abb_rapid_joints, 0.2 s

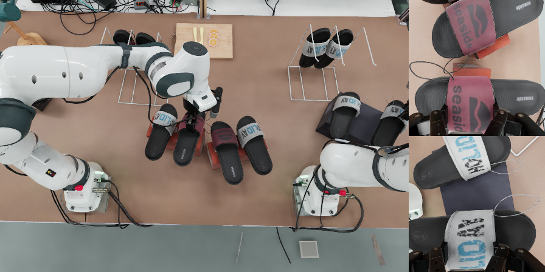R joints -14 -16 -34 -140 -10 110 -90, 237 -812 223, -22 18 -96, 72 -63 -28, 62. L joints -32 7 -34 -118 -9 114 38, 182 34 238, -26 5 -96, -95 17 26, 63. Camera -167 -11 1108, 33 0 -95, 1 -100 1
T_ROB_R: MoveAbsJ [-14.2,-16.0,-34.2,-140.4,-9.5,110.4,-89.8], vmax, fine, tool0;
T_ROB_R: g_MoveTo 62.1;
T_ROB_L: MoveAbsJ [-32.4,6.9,-33.5,-117.5,-8.7,114.1,38.1], vmax, fine, tool0;
T_ROB_L: g_MoveTo 63.3;

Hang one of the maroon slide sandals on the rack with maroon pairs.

T_ROB_R: MoveAbsJ [-14.1,-16.0,-34.2,-140.4,-9.5,110.4,-89.8], vmax, fine, tool0;
T_ROB_R: g_MoveTo 22.4;
T_ROB_L: MoveAbsJ [-32.2,4.4,-33.6,-116.7,-10.7,110.9,38.2], vmax, fine, tool0;
T_ROB_L: g_MoveTo 24.1;
